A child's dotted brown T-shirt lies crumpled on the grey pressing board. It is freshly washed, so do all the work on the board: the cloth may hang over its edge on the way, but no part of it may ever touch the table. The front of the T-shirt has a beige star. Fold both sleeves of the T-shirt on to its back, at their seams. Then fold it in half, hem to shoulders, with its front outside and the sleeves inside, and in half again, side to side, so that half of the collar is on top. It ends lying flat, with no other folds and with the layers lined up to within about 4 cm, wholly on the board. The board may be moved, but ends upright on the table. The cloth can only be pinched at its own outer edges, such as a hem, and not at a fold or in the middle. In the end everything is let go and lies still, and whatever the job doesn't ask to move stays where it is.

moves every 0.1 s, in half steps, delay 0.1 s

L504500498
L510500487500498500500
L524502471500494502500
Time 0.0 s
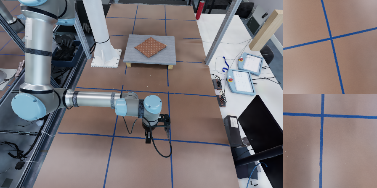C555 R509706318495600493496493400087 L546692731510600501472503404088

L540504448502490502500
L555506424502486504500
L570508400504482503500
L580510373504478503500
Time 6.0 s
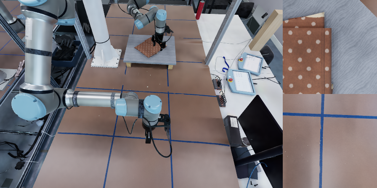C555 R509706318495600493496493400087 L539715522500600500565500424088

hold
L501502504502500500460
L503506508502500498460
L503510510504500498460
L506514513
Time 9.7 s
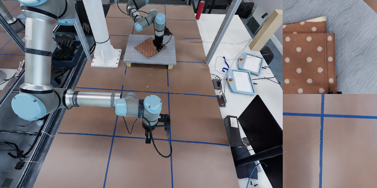C555 R509706318495600493496493400087 L541722525504600504565500424011

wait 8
L512496500500494500490
L522494501500488500490
L535490504500480500490
L545488506500476500490
L539488505500478500490
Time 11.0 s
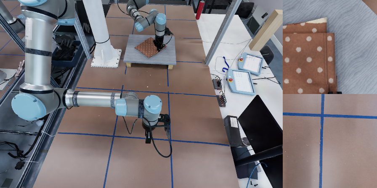C555 R509706318495600493496493400087 L543722525504600504568500427011

L541492507500478498490
L543494508500476498490
L548496510500474498490
L550496510500472500490
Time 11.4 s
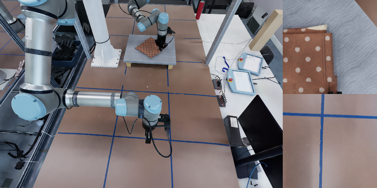C555 R509706318495600493496493400087 L547721526504600505575500434011

L552496509500472500490
L552496511500470500490
L552496511500470500490
L550496512500470500490
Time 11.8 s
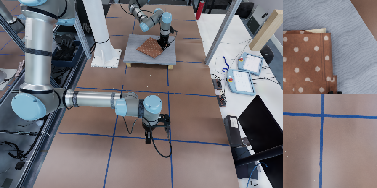C555 R509706318495600493496493400087 L553721527503600505582500443011

L550498512500470500490
L550498514500470500490
L548498514500470500490
L546498514500472500490
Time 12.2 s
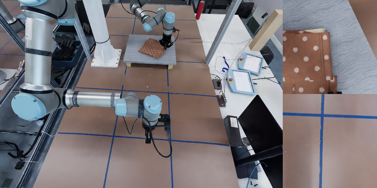C555 R509706318495600493496493400087 L558721529502600506589500453011

L536496511500478498490
L534496510500480498490
L532496510500482498490
L532498510498482500490
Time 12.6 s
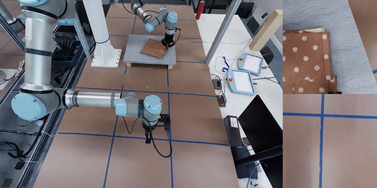C555 R509706318495600493496493400087 L563721530502600506593500463011

L532498510498482500490
L529498508500482500490
L527498509500482500490
L523496507500484500490
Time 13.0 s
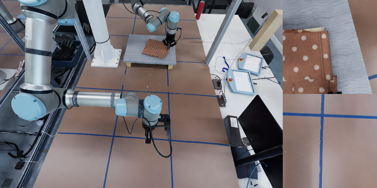C555 R509706318495600493496493400087 L566721531502600506595500469011

L521496507500486500490
L521496507500488500490
L519496506500488500490
L519498506500490500490
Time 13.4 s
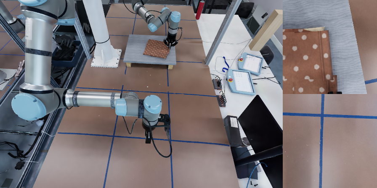C555 R509706318495600493496493400087 L568721532501600506597500475011

L517498506500490498490
L515498506500490498490
L515498504500492498490
L513496504500492500490
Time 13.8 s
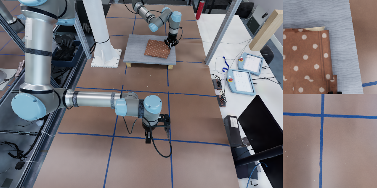C555 R509706318495600493496493400087 L569721532501600506598500479011

L513496504500494500490
L513496504500494500490
L513496504500494500490
L513498504500494500490
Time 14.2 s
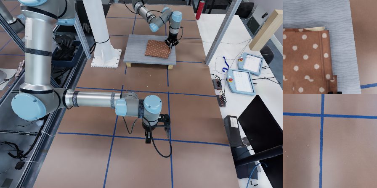C555 R509706318495600493496493400087 L571721533501600506598500482011

L513498504500492500490
L513498504500492500490
L513496504500492500490
L513496504500494500490
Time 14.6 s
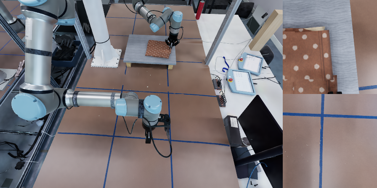C555 R509706318495600493496493400087 L572721533501600506599500484011

L511496505
L508496503
L506498503
L506498501
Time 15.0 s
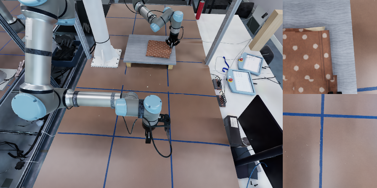C555 R509706318495600493496493400087 L572721533500600506599501486011

L506498501
L504498501
L504498501
hold
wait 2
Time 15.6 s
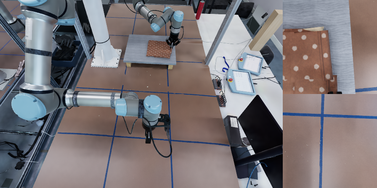C555 R509706318495600493496493400087 L573721534501600506599500487011

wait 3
L510496497494498501490
L522494497488498502490
L526492497486498502490
L530486498488498502490
L533482502492498501490
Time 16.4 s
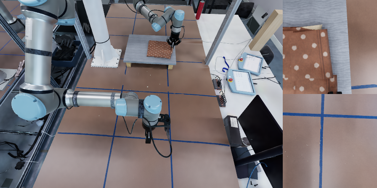C555 R509706318495600493496493400087 L575720532500600502599500487011

L529484502
L516476502
L502468500
L492462501
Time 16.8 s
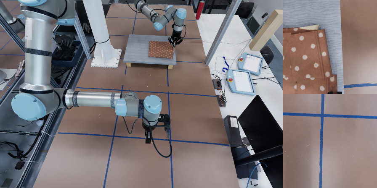C555 R509706318495600493496493400087 L578718533500600500599500488011

L484456502
L480456505
L479458507
L479458507
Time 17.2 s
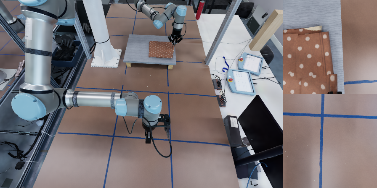C555 R509706318495600493496493400087 L577713532500600500599500488011

L481462507
L481462507
L481462507
L481460507
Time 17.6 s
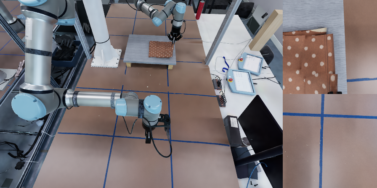C555 R509706318495600493496493400087 L575708533500600500599500488011

L479458507502500498490
L479458507
L479456507
L481456507
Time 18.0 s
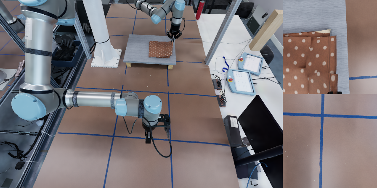C555 R509706318495600493496493400087 L572702533500600500599500488011

L483460506
L481462507500500498490
L477464507
L475464507499500496490
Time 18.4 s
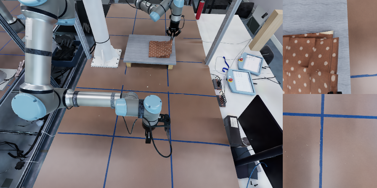C555 R509706318495600493496493400087 L570697533501600500599499488011

L473464508
L473462508499500494490
L471464508
L469464506499500494490
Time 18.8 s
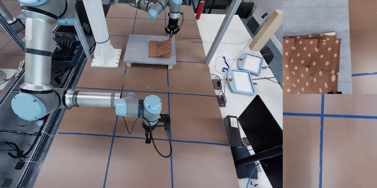C555 R509706318495600493496493400087 L567692534503600500599497488011

L471468506
L469470506
L467472506499500496490
L463472507
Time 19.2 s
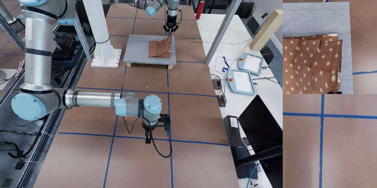C555 R509706318495600493496493400087 L564687534505600499599495488011

L461474507499500496490
L458474505499500496490
L458474505501500494490
L458472505
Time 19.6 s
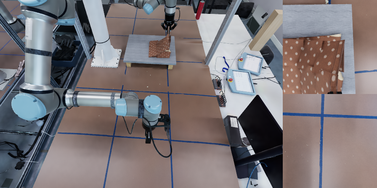C555 R509706318495600493496493400087 L559684535507600499599493488011

L463476507
L461478507499500496490
L461480507
L457480508499500496490
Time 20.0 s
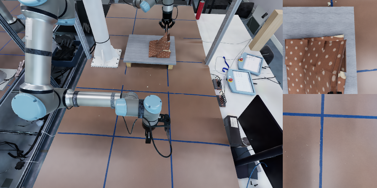C555 R509706318495600493496493400087 L555680535509600499599491488011

L454480506
L454480506499500496490
L454482506499500494490
L455482508
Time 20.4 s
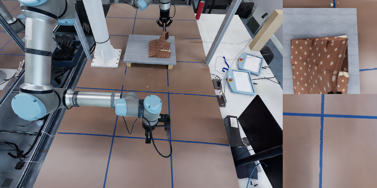C555 R509706318495600493496493400087 L550677536511599498599489488011

L459484507
L457486508499500496490
L455488508
L453490508501500496490
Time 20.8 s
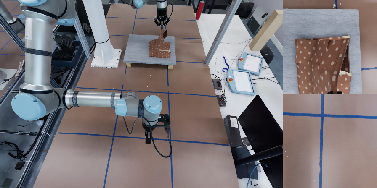C555 R509706318495600493496493400087 L545675537513599498598487488011

L450490506
L450492506501500494490
L448492507
L449492509
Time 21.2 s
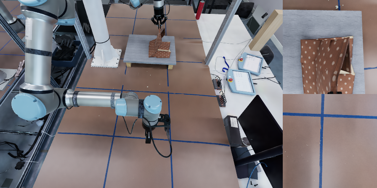C555 R509706318495600493496493400087 L540673537515599498598485488011

L455492508499500496490
L455494508
L453496508499500496490
L451500508
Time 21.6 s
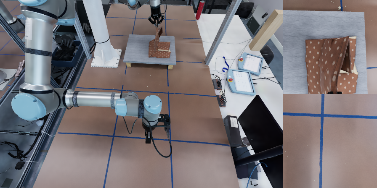C555 R509706318495600493496493400087 L535672538516599498598483488011

L449500509499500494490
L449502509
L448502507
L448502507499500494490
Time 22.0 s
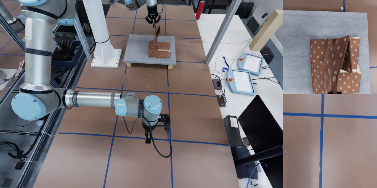C555 R509706318495600493496493400087 L529671539518598498598481488011

L452502506
L453504508
L453506508499500496490
L453508508
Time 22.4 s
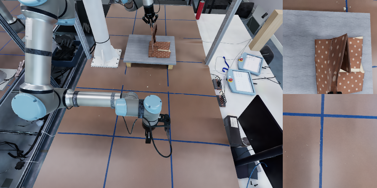C555 R509706318495600493496493400087 L523671539521598497597479488011

L451510508499500496490
L451510508
L449510509499500494490
L449510509
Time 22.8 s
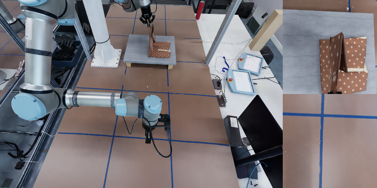C555 R509706318495600493496493400087 L518672540522597497597478488011

L453510508
L455512508501500496490
L455516508
L455518508501500496490
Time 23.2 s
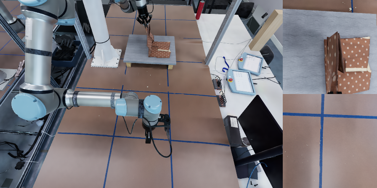C555 R509706318495600493496493400087 L512673541524597497596476488011

L452520506499500494490
L452520506
L452520506
L453520508499500496490
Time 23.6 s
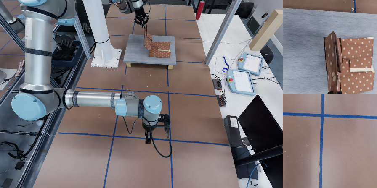C555 R509706318495600493496493400087 L507675541526596497596474488011

L457518508
L457520508499500496490
L457522508499500496490
L457526508499500494490
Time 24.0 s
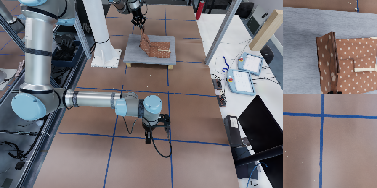C555 R509706318495600493496493400087 L502677542528596496595472489011

L457526508
L456528506
L456528506499500494490
L456528506
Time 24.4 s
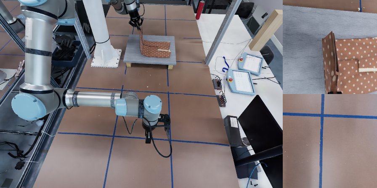C555 R509706318495600493496493400087 L497680543530595496595470489011

L461526507
L465528507499500496490
L467532506499500496490
L467534506499500496490
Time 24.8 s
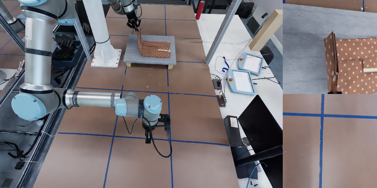C555 R509706318495600493496493400087 L492683543532595496594468489011

L466538504499502494490
L466538504
L466540504499502494490
L468540504
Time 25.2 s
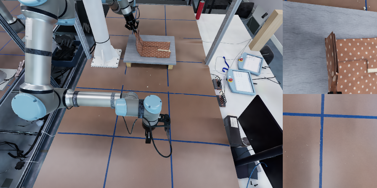C555 R509706318495600493496493400087 L489687544534594496593466489011

L471536506
L474538505499500496490
L476540505
L476544505501500496490
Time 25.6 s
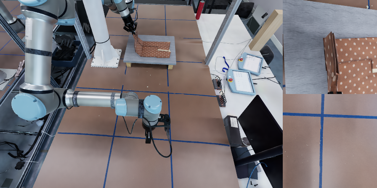C555 R509706318495600493496493400087 L485692544535593495593464489011

L478546505501500494490
L478548505
L478548505
L478548505499500496490
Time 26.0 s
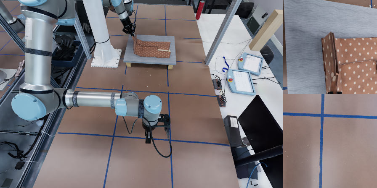C555 R509706318495600493496493400087 L483697544537593495592462489011

L480544505
L480542505499500496490
L482538504
L482536504
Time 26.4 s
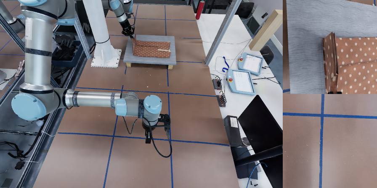C555 R509706318495600493496493400087 L481702545539592495591461489011

L484532504
L484530504
L486528504
L488526504
